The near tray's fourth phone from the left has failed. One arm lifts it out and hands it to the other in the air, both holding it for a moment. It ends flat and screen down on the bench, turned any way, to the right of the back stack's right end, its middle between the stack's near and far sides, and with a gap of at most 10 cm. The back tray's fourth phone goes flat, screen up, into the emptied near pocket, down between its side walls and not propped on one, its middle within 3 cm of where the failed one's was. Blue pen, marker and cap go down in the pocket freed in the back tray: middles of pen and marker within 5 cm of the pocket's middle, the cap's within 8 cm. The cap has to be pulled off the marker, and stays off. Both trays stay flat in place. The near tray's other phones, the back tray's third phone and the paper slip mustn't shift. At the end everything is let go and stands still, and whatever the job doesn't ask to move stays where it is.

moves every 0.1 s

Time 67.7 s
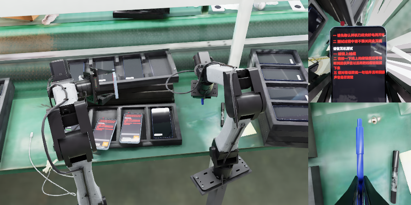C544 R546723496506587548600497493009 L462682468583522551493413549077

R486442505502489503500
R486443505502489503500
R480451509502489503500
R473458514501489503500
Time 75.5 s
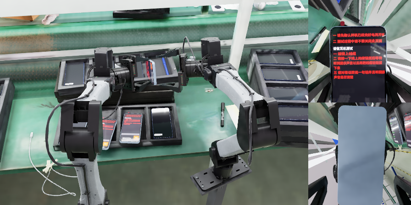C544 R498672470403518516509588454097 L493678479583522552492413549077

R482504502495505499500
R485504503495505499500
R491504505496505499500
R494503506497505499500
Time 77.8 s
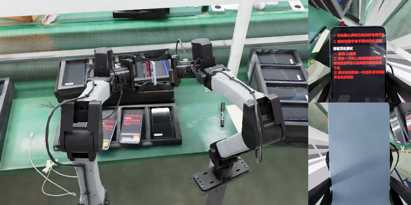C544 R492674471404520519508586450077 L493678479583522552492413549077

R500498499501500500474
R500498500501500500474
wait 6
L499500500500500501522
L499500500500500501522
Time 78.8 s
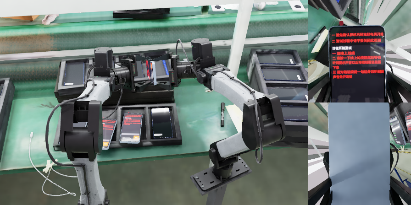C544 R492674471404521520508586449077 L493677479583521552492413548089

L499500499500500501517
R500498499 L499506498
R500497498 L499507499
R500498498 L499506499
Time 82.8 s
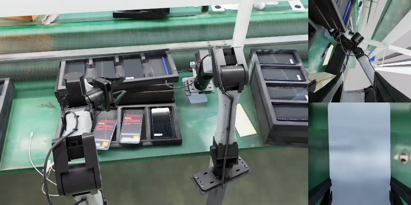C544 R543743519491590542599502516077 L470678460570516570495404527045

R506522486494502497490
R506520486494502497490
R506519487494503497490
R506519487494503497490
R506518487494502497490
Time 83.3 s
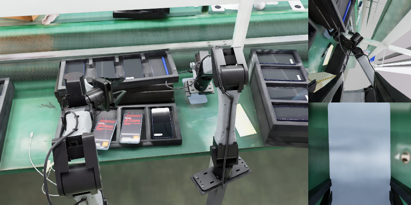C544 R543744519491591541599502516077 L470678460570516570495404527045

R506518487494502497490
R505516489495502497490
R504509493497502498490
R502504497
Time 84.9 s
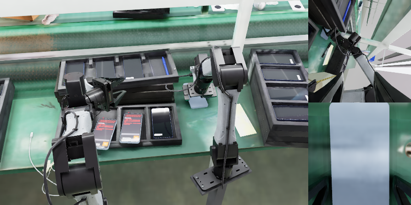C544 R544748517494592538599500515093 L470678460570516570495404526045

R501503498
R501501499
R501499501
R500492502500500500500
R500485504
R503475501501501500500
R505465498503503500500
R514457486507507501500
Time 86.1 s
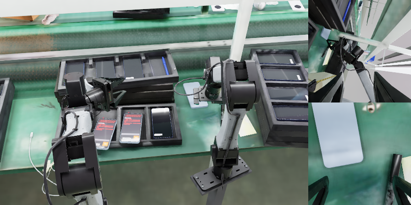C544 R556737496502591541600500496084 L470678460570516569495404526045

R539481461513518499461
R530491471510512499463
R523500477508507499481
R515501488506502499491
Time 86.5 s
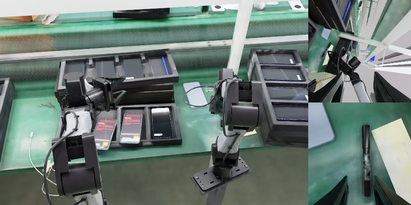C544 R565738483510589545598500480037 L470678460570516569495404526045

R509500492505499500500
R504493502505497500500
R500489506506497500500
R498487509506496500500
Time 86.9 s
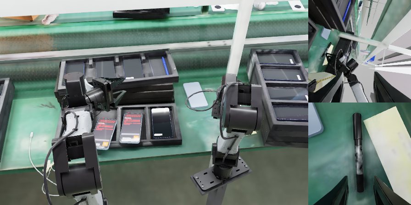C544 R568741480511589544598499478037 L470678460570516569495404526045

R498488508506497500500
R498488508506497500500
R498488508506497500500
R499490507504497500500
R499494505502498500500
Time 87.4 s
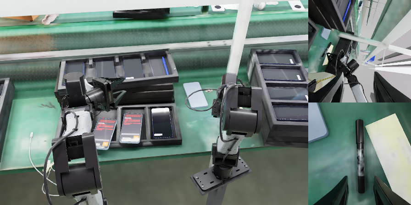C544 R567739481510587548598500480037 L470678460570516569495404526045

R500495504
R501495504
R501495504
R501495504
R501495504
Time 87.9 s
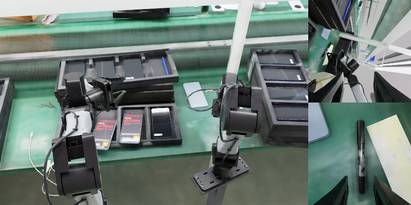C544 R567738481509587548598500481037 L470678460570516569495404526045

R501496503
R501498501
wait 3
R500504499
R500509499
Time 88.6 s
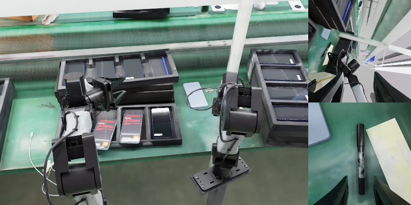C544 R567737482510587549598500481037 L470678460570516569495404526045

R501517497
R501527493497499501500
R499535486493499501500
R497535485493499501500
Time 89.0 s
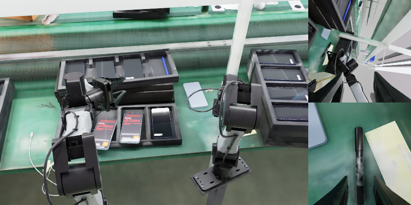C544 R568741484510585552598500481037 L470678460570516569495404526045

R497528488495499501500
R497525489495499501500
R497521490495499501500
R497518490496499501500
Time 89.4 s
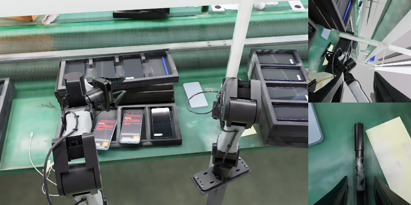C544 R568744485510585552598500481037 L470678460570516569495404526045

R497515490496499501500
R497515489496499501500
R497515488495499501500
R497515488495499501500
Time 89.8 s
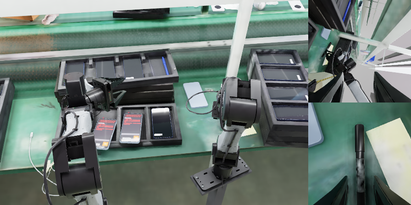C544 R568744485510585552598500481037 L470678460570516569495404526045

R497515488495499501500
R498512491496499500500
R499506495
R500502498
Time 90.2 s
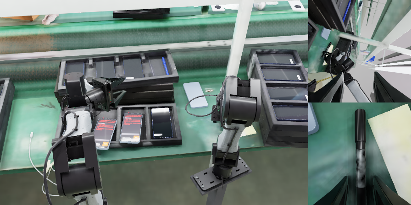C544 R568747482509587549598500482037 L470678460570516569495404526045

hold
hold
R500501499
R500502500
R500502500500501500471
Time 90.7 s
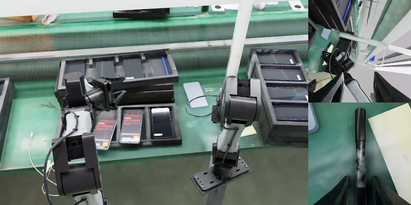C544 R568748482509587549598500482029 L470678460570516569495404526045

R500502500500501500471
R500502499500501500487
R500503498
R500502498
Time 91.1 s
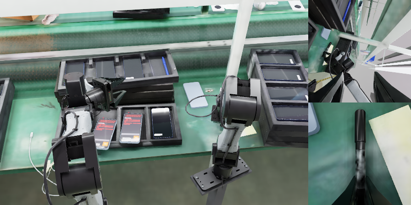C544 R568748483509586550598500483013 L470678460570516569495404526045

R500503498
R500500499499500500504
R500497501
R501492501
R501488501
R500486501
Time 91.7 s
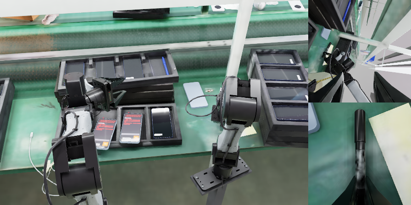C544 R567747482508587548598500483013 L470678460570516569495404526045

R500486502
R501487504
R502488507
R502489508503500499500
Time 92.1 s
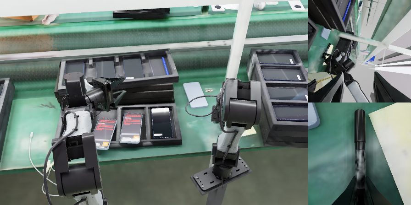C544 R567747480508588547598500483013 L470678460570516569495404526045

R501489508503500499500
R501489508503500499500
R502488508503501499500
R502489508503501499500
R502490508504501499500
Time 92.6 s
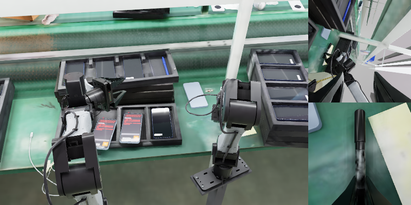C544 R567746481508588547598500483013 L470678460570516569495404526045

R502494505
R502497503
R501498502
R501499502
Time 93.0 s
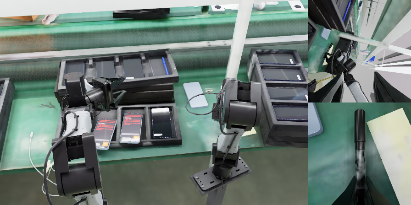C544 R568744482509587549598500482013 L470678460570516569495404526045

hold
hold
hold
R500494501
R500489500
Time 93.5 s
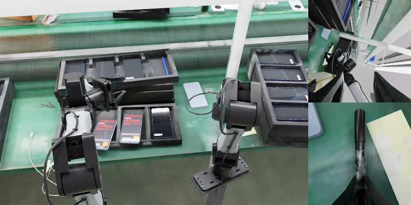C544 R568743482509586549598500482013 L470678460570516569495404526045

R495477499499499502500
R491469497498498504500
R477462495498497509500
R463459494498495514500
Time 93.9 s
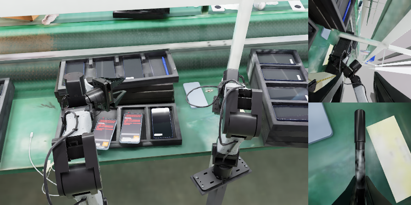C544 R565733480506589545598502482013 L470678460570516569495404526045

R450459491497493520500
R444459489497493523500 L500500501
R440460487496493525500 L504501506
R438459486495493527500 L507502512
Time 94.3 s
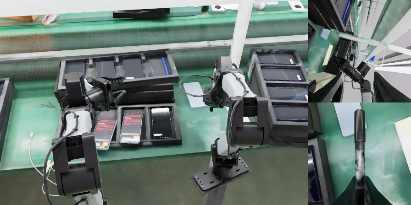C544 R550719476486590542597520489013 L470678460570515570496403525045

R438459485493493527500 L514505522
R437458483492493528500 L519507530
R437458482492493528500 L522503536
R437459480491493528500 L521499540501497500500
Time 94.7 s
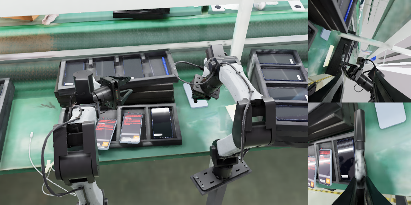C544 R531704473461585536590543495013 L476683468572516567496404527045

R438459478489493527500 L520497540501497500500
R438459477488492527500 L520498539501497500500
R440459477487493525500 L516497532501497500500
R442462477486493524500 L512495526501497500500
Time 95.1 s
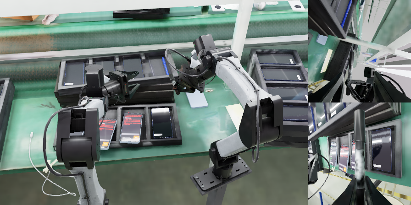C544 R513690468439574528577564499013 L482685477572517568497404528045

R449465481488494519500 L507492517501497500500
R455468484489496515500 L505491512502498500500
R467478489491497510500 L505491509
R478486492492499506500 L505491508
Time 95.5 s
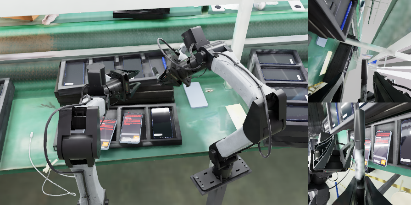C544 R500679465428566522567574498013 L482685479571517569497404528045

R487495495494499503500 L505491508
R491499496496498501500 L505491508
R494502497497498500500 L504494506
R495503497497498500500 L502497504
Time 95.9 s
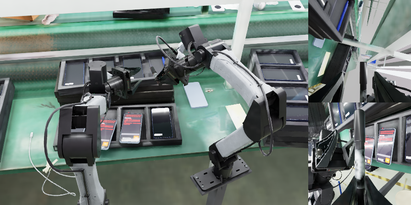C544 R498678464427565521566575495013 L483683481570516569497404526045

R496503498497498500500 L501499502
R496503498498498500500
R497502497
R498501497
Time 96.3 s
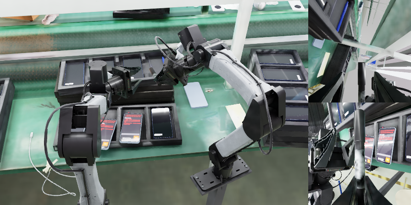C544 R498678464427566520566575495013 L483683481570516570496404526045

R498501498
R499501498
R499501498
hold
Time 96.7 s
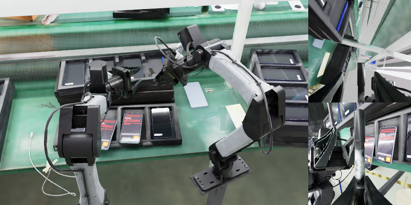C544 R497678464427565519566575495013 L483683481570516570496404526045

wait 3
L503500500
L507499501
L514499503500499500495
L519498504500499500495
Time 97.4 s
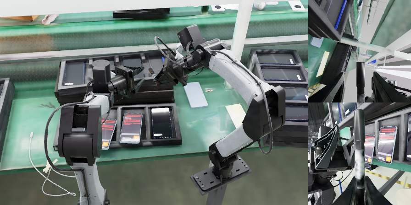C544 R497678464427565519566575495013 L487683481571516569497403526042

L521499505
L519499506
L514500507
L511500507
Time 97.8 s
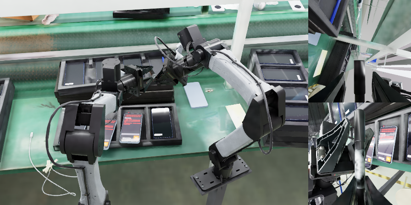C544 R497678464427565519566575495013 L494682482571516568497403526040

L506501506
L504501504
L501501503
hold
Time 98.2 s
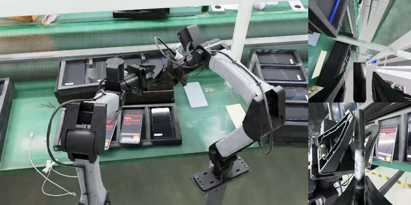C544 R497678464427565519566575495013 L496682483571516569497403526040

hold
hold
hold
R500501500500500500490 L499500501499499500460
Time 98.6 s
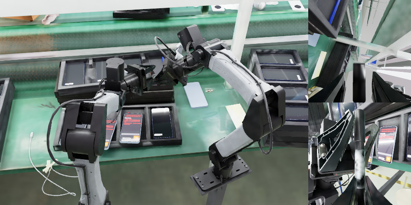C544 R497678464427565519566575495013 L496682483570516570497403526028

L500500500499500500460
L500500500500500500485
L500500500500500500486
L500500500500500500486
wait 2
R501499498 L499500502
R502499496 L499501504
R503497490 L497502510
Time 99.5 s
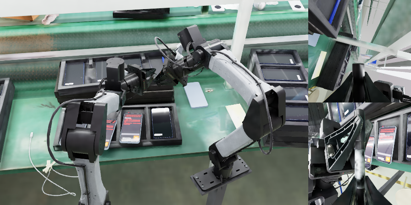C544 R498679464427566520566575495013 L497683484571516569497403526015

R504495484 L495503515
R504493478 L492505520
R502492471499496502490 L486507525499496500490
R500491469498493503490 L481509526498493500490
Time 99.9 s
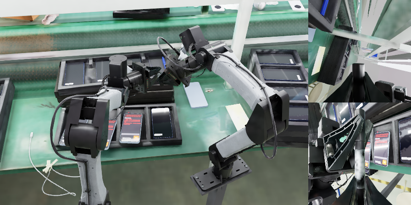C544 R501678464432567528568573491013 L502682485578514561499403524015

R497490466497490504490 L475510527498489500490
R494491466497488505490 L470511526497486500490
R493491466496487505490 L468512526497484501490
R492491466496486506490 L467512526496483501490
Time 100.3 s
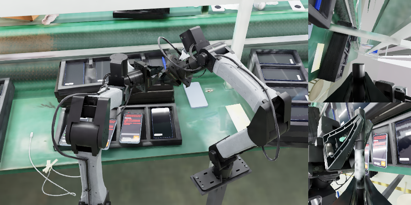C544 R502678464433568531569572490012 L503681485580513558499403523015

R492491467496485506490 L467512527496483501490
R492491467496485506490 L467512527496483501490
R492491466496485506490 L466512527496483501490
R492491466496485506490 L466512527496482501490
R492491466496485506490 L466512526496482501490
R491491464495484507490 L463514528496481501490
R491490462495483507490 L461514529496480501490
R490489458494482508490 L457516532495478501490
R489488455494480509490 L452518535495476501490
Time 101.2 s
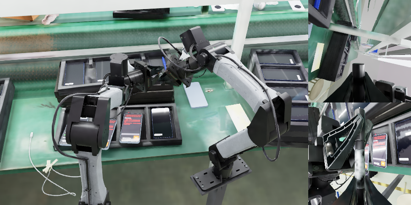C544 R502678462433568529569572491012 L502682486579514559499403524015

R488486451494478510490 L448519538494473501490
R489487459494481509490 L451514532496476501490
R493492478496488505490 L469503518499485501490
R495495484497491503490 L475503513499489500490
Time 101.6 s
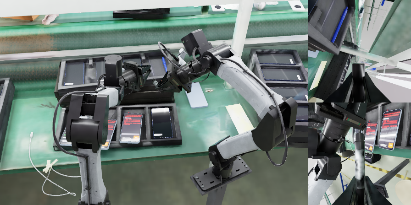C544 R499675450424564512564577497012 L491687495565518574495404528015

R496494488498493503490 L477504511499491500490
R497494490499494503490 L479506510499492500490
R498494493500496502490 L484504507499494500490
R499495495 L487502505500496500490
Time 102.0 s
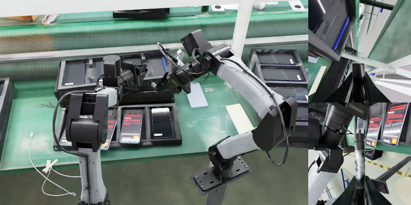C544 R498675448422562507562578499012 L488688497561519577493404529015

R500496496 L489501503
R500496498 L489501503
R500497498 L490501503
R500497498 L490501503
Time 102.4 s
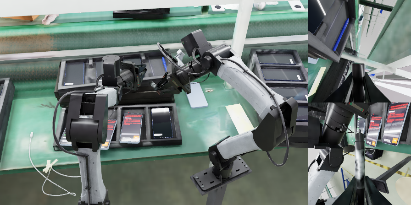C544 R498674447422562507562579500012 L487688497560519578493404529015

R500497499 L492501502
R500496499 L496502501
R500496500 L498501500
R500496501
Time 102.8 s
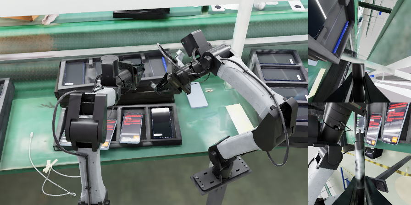C544 R498675447422562506562578500012 L485688497559519579493404528015

R500496501
R500496501
R500498501
hold
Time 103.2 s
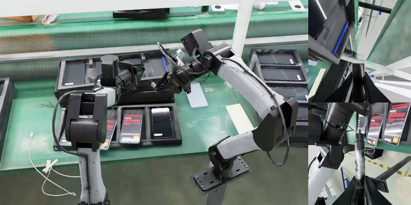C544 R498674447421561506562579501012 L485688498559519579493404528015

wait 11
R505502504502501496504 L501502501501501505490
R510504508504502492500 L501503502502502509490
R520508519510503484500 L503502506505505519490
R530513530516504476500 L505496511510508527490
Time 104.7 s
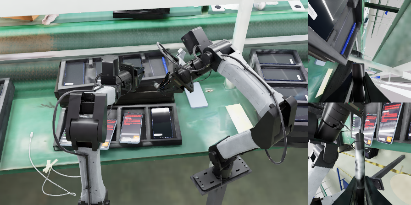C544 R501674448428568507569573501013 L485692498558527576503405532015

R538516539521505470500 L506491515515511533490
R543518543524505466500 L507491516517513537490
R547518544525505463500 L509493515518514540490
R550518545525505461500 L509494515518515542490
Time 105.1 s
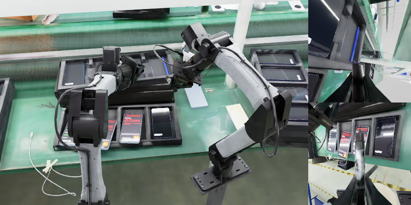C544 R512679458452584525588547510013 L485692502555541573537410522015

R551517544524506461500 L511494515518516542490
R552516543523507462500 L513494516519516542490
R546513535519506467500 L512495516519516542490
R539514529514506472500 L511497516517516543490
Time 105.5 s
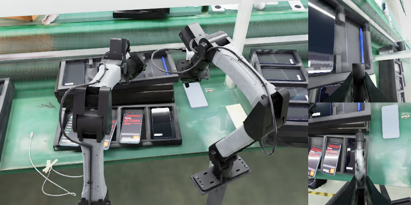C544 R524682469481587544598515513013 L487693506548552570571430503015

R528513519508505480500 L510497516516515543490
R519510512505504486500 L510496516517515543490
R513509507503503491500 L509497516516515542490
R510509506501502493500 L508498515515515542490
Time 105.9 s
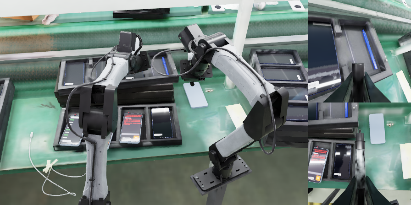C544 R528683472491586549599504512013 L489694510536560571592464484015

R508509504501502495500 L509502518513513538490
R507508504500502495500 L510505521511511533490
R506506502500502496500 L511512525508508523490
R504503502 L512517526505505516490
